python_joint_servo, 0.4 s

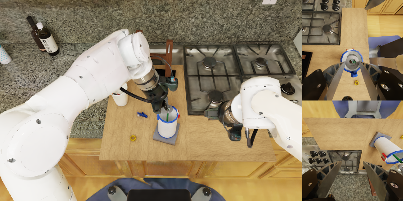R joints 89 -35 -56 -122 14 -43 69, 377 -212 244, 43 0 -91, -1 100 -1, 59. L joints -62 -82 58 -81 -99 23 -68, 414 -25 225, -2 -37 -93, -100 -1 3, 34. Camera -3 -2 877, 57 4 -82, 3 -100 -3
right.servo_j([1.555, -0.604, -0.985, -2.129, 0.242, -0.756, 1.209])
right.gripper.move(0.059)
left.servo_j([-1.076, -1.434, 1.016, -1.409, -1.723, 0.397, -1.186])
left.gripper.move(0.034)

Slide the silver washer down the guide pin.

right.gripper.move(0.060)
left.servo_j([-1.065, -1.422, 1.007, -1.420, -1.717, 0.403, -1.175])
left.gripper.move(0.046)
